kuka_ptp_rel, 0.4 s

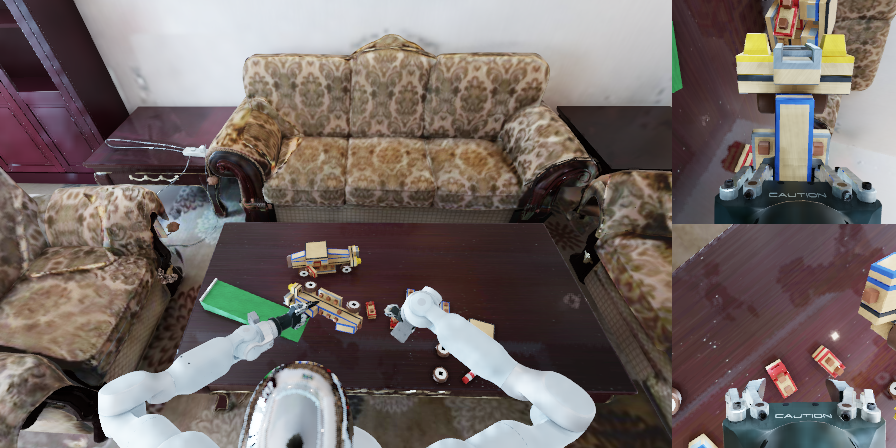R joints 4 31 -42 105 -28 5 -66, 526 -217 167, 39 13 -91, 55 76 35, 68. L joints 9 -38 54 -87 -161 10 8, 594 64 147, 63 -73 -27, 31 -8 95, 31. Camera -81 -59 1262, 70 4 -71, 3 -100 -3

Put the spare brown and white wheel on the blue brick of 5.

R: PTP_REL {A1 -1.51, A2 -3.17, A3 -3.03, A4 -5.66, A5 -2.54, A6 4.17, A7 -3.30}
R: GRIP(69.7)
L: PTP_REL {A1 5.23, A2 -1.48, A3 -6.17, A4 -0.48, A5 -1.30, A6 -1.82, A7 -2.34}
L: GRIP(0.0)
